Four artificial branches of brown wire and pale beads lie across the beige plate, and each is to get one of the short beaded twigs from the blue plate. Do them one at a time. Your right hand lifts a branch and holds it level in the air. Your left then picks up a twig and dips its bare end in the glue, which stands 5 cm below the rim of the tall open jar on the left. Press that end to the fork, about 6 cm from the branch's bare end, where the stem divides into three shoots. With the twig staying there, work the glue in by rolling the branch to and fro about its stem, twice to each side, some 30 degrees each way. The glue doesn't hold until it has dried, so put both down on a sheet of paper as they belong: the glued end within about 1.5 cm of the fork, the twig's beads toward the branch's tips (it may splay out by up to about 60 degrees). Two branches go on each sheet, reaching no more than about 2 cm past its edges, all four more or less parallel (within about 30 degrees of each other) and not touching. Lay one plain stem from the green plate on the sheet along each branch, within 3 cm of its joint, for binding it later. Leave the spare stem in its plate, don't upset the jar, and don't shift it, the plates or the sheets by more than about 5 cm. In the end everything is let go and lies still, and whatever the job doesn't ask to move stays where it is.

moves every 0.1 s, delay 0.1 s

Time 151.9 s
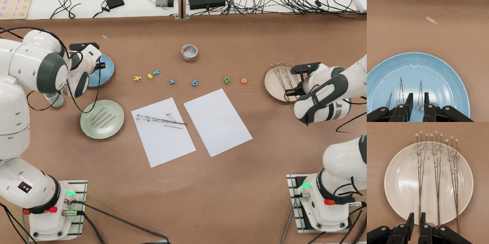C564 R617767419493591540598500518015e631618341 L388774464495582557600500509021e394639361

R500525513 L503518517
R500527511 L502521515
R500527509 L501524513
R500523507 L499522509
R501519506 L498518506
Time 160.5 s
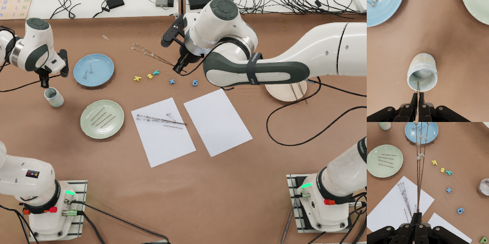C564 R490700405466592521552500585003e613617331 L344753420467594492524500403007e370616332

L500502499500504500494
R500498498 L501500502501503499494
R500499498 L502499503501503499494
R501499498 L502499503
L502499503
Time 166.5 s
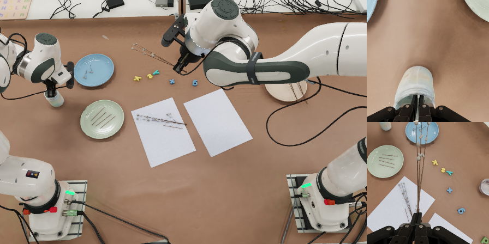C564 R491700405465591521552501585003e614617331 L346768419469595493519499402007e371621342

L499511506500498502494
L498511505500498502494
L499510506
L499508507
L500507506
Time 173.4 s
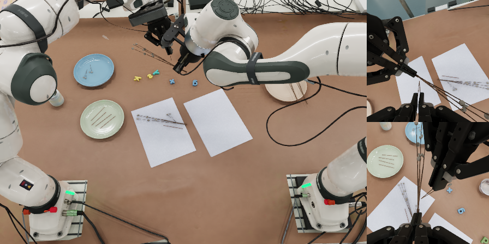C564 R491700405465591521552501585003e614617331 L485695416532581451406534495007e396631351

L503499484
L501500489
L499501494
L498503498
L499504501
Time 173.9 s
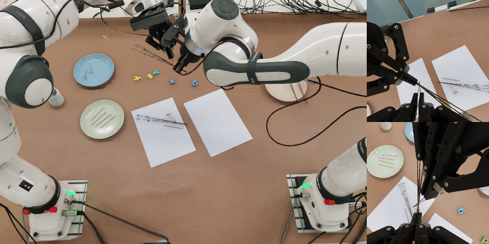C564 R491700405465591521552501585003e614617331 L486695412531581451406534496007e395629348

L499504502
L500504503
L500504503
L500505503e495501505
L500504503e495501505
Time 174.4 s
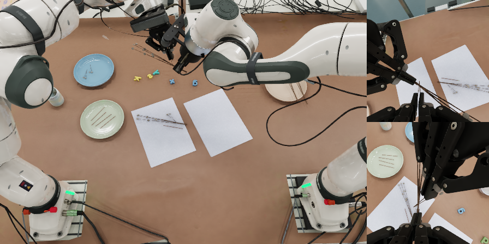C564 R491700405465591521552501585003e614617331 L486697413532581451406534495007e395629348

L500503503
L498503504
L498503504
L498503504
L498503504
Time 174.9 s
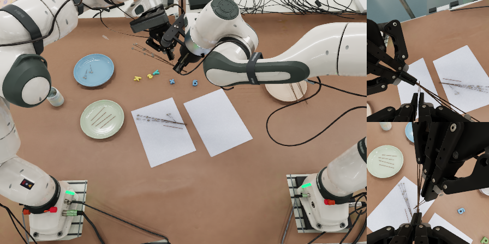C564 R491700405465591521552501585003e614617331 L486697412533580451407535495007e394629349

L498503504
L498504504
L499503503
L500503502
L501502502
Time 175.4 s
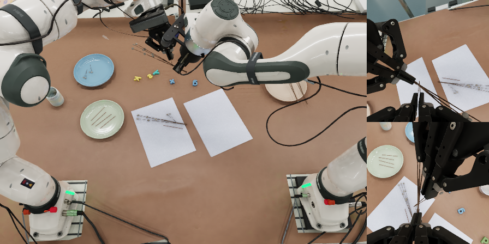C564 R491700405465591521552501585003e614617331 L485697413532581451406535495007e394629349

L501502502
R500498500 L501501502
R500497500 L501500502
R500497500 L501500502
R500497500 L501500502
R500497500
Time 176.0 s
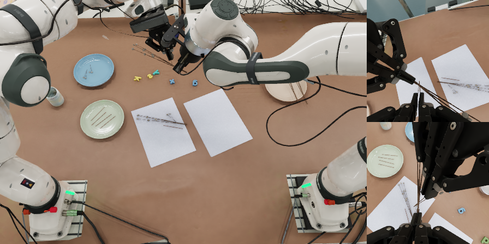C564 R491701405465592520552501585003e613617331 L485697413532581451406534495007e394629349

R500498500
R500498499
R500498499
R500498499
R500498499
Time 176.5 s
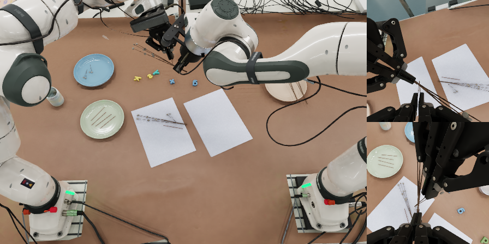C564 R491700405465592521552501585003e614617331 L486697413532581451406534495007e394629349

R503498498497501502496 L500499499
R506499497494502504496 L500498499
R505500497486505509496 L500498499
R503501496479506514496 L500498499
R502502497476507517496 L500498499
R501503497475507519496
R501503497477507518496 L499499498
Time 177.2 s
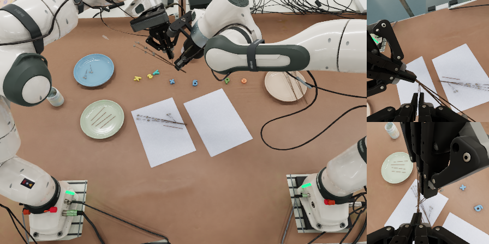C564 R490700404452588503557529577003e614617332 L486697414532581451406534495007e394629350

R501503497480506516496 L499500498
R502502497485504512496 L499500498
R502502498489503510496 L499500498
R501499499496501504496 L499499498
R499497501501500500496
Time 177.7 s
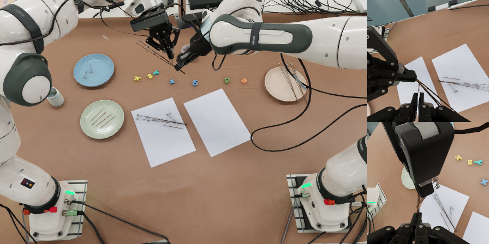C564 R489700404440580492557549566003e615617333 L486697414532581451406534495007e394629350

R500497501507498495496 Le494499502
R501497501512496491496 Le494499502
R501498502517495487496
R502498502521494485496
R503499503525492482496
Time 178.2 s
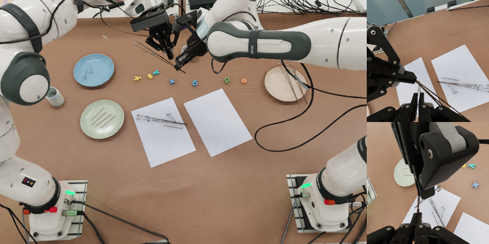C564 R490699404451587502557530577003e614617333 L485696413531581451406534495007e393629350

R503500502527491481496
R506502501529490480496
R509504499530490480496
R509504499529490481496
R509504499529491482496
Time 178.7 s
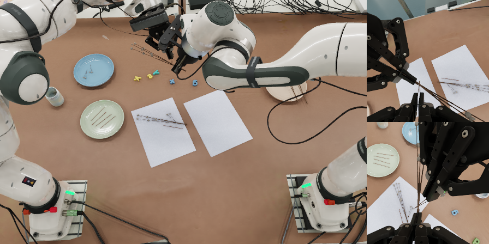C564 R490699406471590533548484586003e613617331 L485696413532581451406534495007e393629350

R508504499526492484496
R508503499523493486496
R507503498518494489496
R506503498514496492496
R504502499506497496496 Le494500502
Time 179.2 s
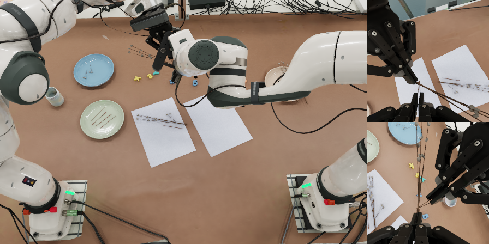C564 R490699406479580557535452580003e612617329 L486696413532581451406534495007e392629351

R503501500500498498496 Le494500503
R503500501494500501496
R503500501489502504497
R503501500482504508496
R502502500477505510496
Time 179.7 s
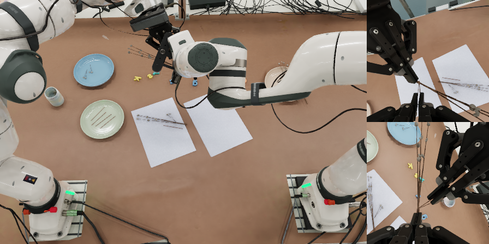C564 R490699406478583552539458582003e612617330 L486696413532581451406534495007e391629351

R501502500473506514496
R500502500471508516496
R501503499469509518496
R502504498469509520496
R503505498469509520496
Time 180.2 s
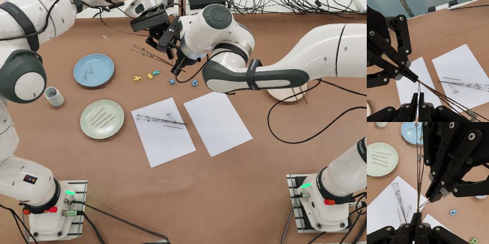C564 R489700404466591521553500585003e613617331 L486697413532581451406534495007e391630351

R505506497470509520496
R504505498473509520497
R504505498476508519497
R504504499480507516497
R505504499484505513496
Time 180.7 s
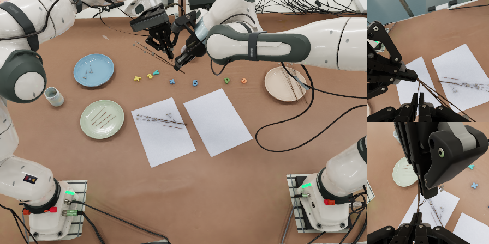C564 R489699404445583496557541571003e615617333 L486697414532581451406534495007e391630351

R505503499489503509497 Le495500503
R505501499494501506497 Le495500503
R504500500500500500497
R502499501505499496496
R504499502511496491496
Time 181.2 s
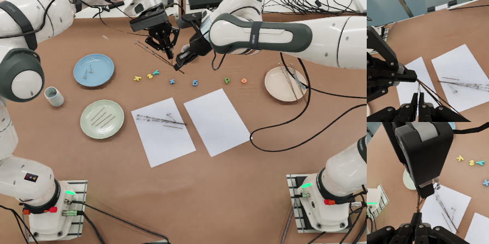C564 R489699404441580492556548568003e615617334 L485697414532581451406534495007e390630352

R504499501516495487496
R503500502521494484496
R503500502524493482496
R504500502527492481496
R505500501528490480496
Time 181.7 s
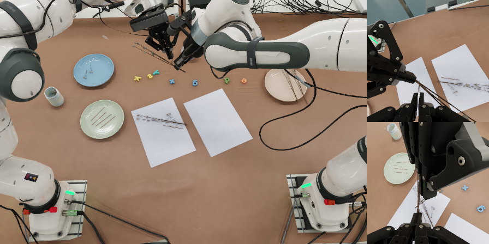C564 R490699405459591512555514582003e614617332 L485697413532581451406534495007e390630352

R507502500530490480496
R510504499530490480496
R509504499529491482496
R509504499527491484496
R508504499523493486496
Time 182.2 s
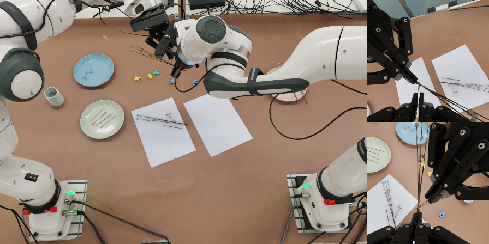C564 R490699406476586545542468585003e612617330 L486697413532581451406534495007e390630352

R508504499520494488496 Le495500503
R508504499514496491496 Le494501503
R508504499509497494496
R506503501501499498496
R505502502495500500496 L500502501
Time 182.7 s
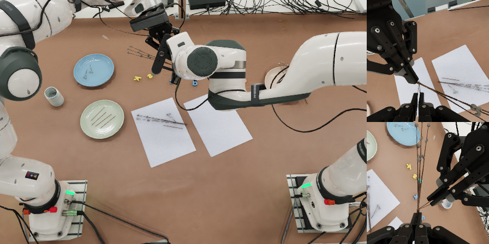C564 R489699406479579558534450580003e612617329 L485696413532581451406534495007e389630353

R505502501489502504496 L501502501
R505502501483504506496
R504502500478505510496
R503502499474506512496
R502501499474507514496
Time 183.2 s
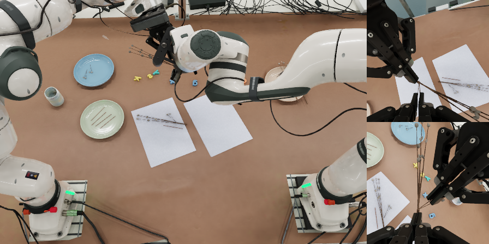C564 R490699405476587543544471585003e612617330 L486697413532581451406534495007e389630353

R502501498474507515496
R503501498480505512496
R504502498485503510496
R504502499492502505496
R505503499496501502496
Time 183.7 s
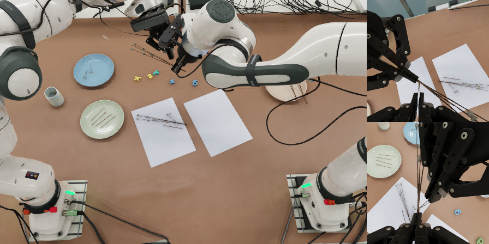C564 R489699405466591523552498585003e613617332 L486697413532581451406534495007e389630353

R505503499
R505503499
R505503499
R505503499
R505503499
R504502499
R504502499
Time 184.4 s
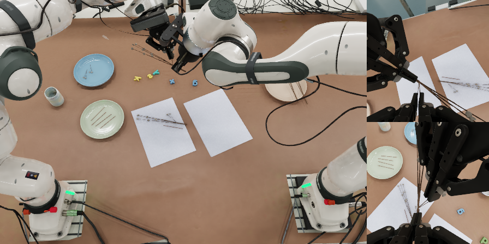C564 R490700405466591521553500585003e613617332 L486697414532581451406534495007e389630353

R503502498 L500499498
R503501498 L500498498
R501501497 L500498498
R500501498 L501498499
L501498499
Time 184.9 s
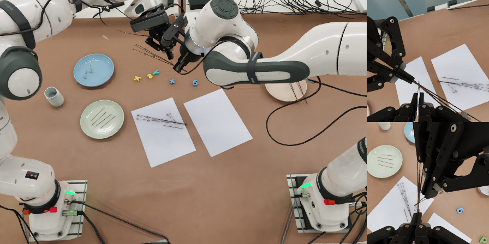C564 R491700405466592521552500585003e614617331 L485697413531581451406534495007e389630353

L501498500
L501498500
L501498500
L501498500
L501498500
L501498500
L501498500
L501498500
L501498500
L501498500
L501498499
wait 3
R501507493500498501496 L497503492500496500494
R503513486501496501496 L494507485499492501494
R502522481501494501496 L492516481500489501494
R503527478501493501496 L490523478501487503494
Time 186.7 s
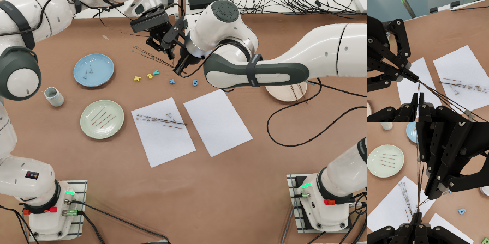C564 R490703403464591520550501586003e613617331 L486698412535580451407535491007e388629351

R501533477500493501496 L490532474501486503494
R499537476499492501496 L490538472501486503494
R499546472500490501496 L490549467501483503494
R498554467500489501496 L490559464502480504494
R498561464501486500496 L490566461501479504494
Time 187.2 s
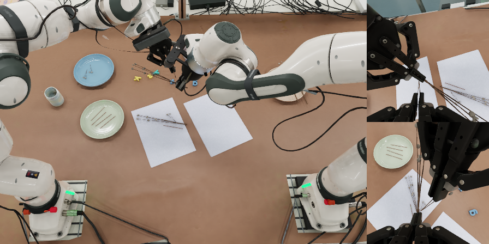C564 R491718394461591517542501591003e612617332 L488711404542579456410534474007e386623343

R498565462502485500496 L489569459501478504494
R499566463501487500496 L487570458501480503494
R501566464500490500496 L486571459501482502494
R501566463500489500496 L489574460500483501494
R500566462500489500496 L492577462498483501494
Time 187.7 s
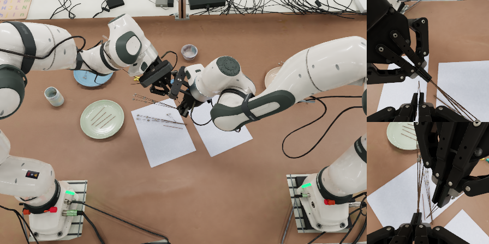C564 R492743380459590510528502596003e607621338 L489737390552578465419532451007e387621338

R498565463501489500496 L494577464497483502494
R497564464501489500496 L497578466496485502494
R496558473501491500496 L499572475496489503494
R495551481500493499496 L500566483496494504494
R498544489500496499496 L497558490497498505494e511530543
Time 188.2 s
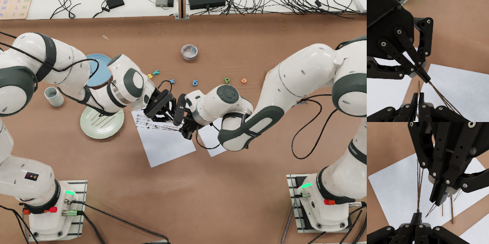C564 R493766369458591506515501599003e596628345 L488762378556577470430526434007e391625344

R501539494500498498496 L496552494497500506494e510529538
R501530497 L496541496498502506494
R501524496 L496533497499502505494
R498517496 L497526500500502504494
R496513496 L497522500501502504494
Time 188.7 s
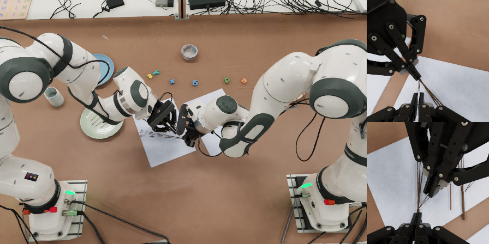C564 R496778368460591506514500599003e589634347 L487775375553578467429520432007e393632354

R494511496 L497520500501502504494
R493510497 L498519501501502504494e504512512
R493507496 L498517501502502504494e504510510
R493505496 L498514501502502503494
R494503496 L499511500502501502494
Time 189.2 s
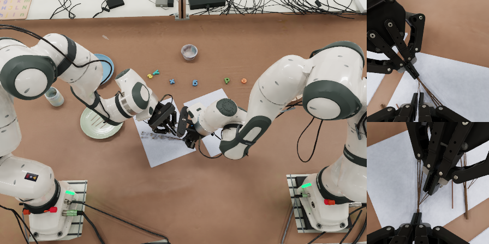C564 R496781368460591506514500599003e586636347 L487779375552579466428518432007e394635357

R495502496 L499509500502501502494
R495502496 L499507500502502502494
R495502496 L498507500501502502494
R495502497 L498506500
R497502498 L499505500
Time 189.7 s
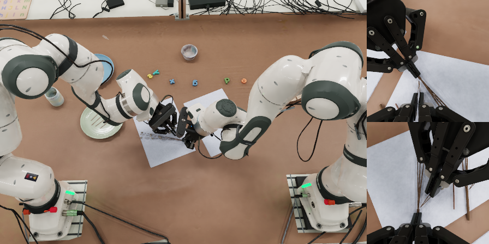C564 R495781367459591505514500599003e586636348 L486780375550580466427517433007e394636358

R498501499 L500504500
hold
hold
hold
hold
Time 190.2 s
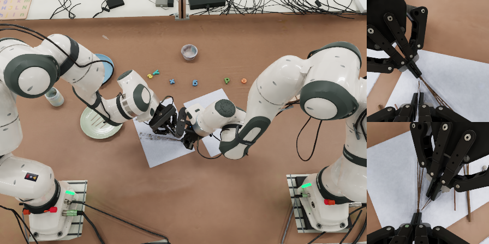C564 R495782367459591505514500599003e585637348 L487781375550580466427517434007e394637359

hold
R502500500500500499514 L499499500501500500514
R502500500500500499511 L499499500501500500509
R502500500500500499511 L499499500500500500509
hold
R501491500 L498491499
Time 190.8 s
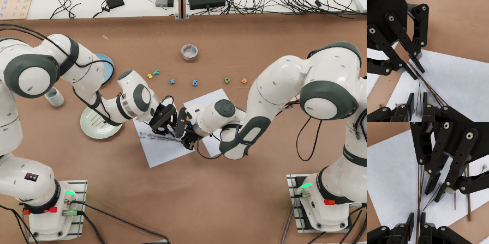C564 R495782367460591505514501599014e586636348 L487781375550580466427517434016e394636358

R501482500501499499500 L498484500501500501500
R504464502 L494466501501499502500
R508445504502498498500 L490449503502498504500
R522441515503500498500 L478445504504493508500
R538444526504503497500 L465448504507488511500
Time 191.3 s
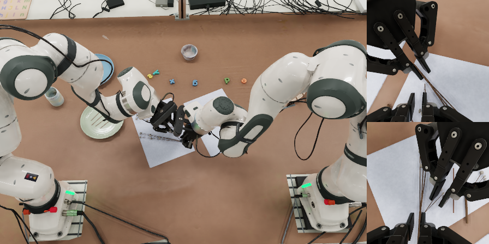C564 R493773368461592505513500599014e591632347 L488773378550581468429517431016e394632353

R559460539505507497500 L451464502508483515500
R572474546506509498500 L443477500507480517500
R577483549506512499500 L439488502506477518500
R577486551506513501500 L440493504505476518500
R574484552506515504500 L441495506504475518500
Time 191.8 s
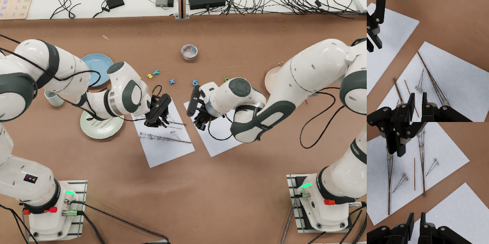C564 R514764387465592516528494596014e605624344 L474765380540591485446509416016e391621337

R572483552506517506500 L443495507502474517500
R573483551506520508500 L443494507501473516500
R574483550506522509500 L443493507500473516500
R574483546506524510500 L443493507499472515500
R575483544505526510500 L443492505498471515500
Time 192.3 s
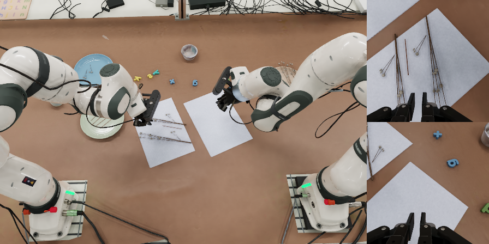C564 R539760409463588530551492585014e613621343 L456766384523597495477500403016e388618329

R577483542505528510500 L443492504496471514500
R579484540505529510500 L443492503496471514500
R582484537505529509500 L442492504496471514500
R583485534504529507500 L442492505496470515500
R586485530502529506500 L441492505496470515500
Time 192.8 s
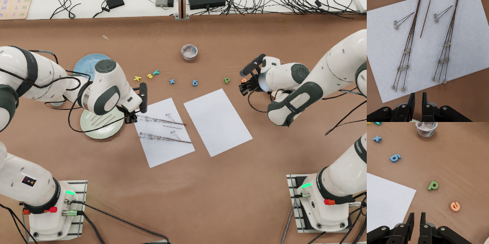C564 R566758427468583546578496563014e619620345 L439766387508600495515494401016e385616326

R587485526501528505500 L442492505495471516500
R589485522500527503500 L444493506495471516500
R590485519499525502500 L447493507494472516500
R590488514496523501500 L451497508494473516500
R589490510493522500500 L454502508493474516500
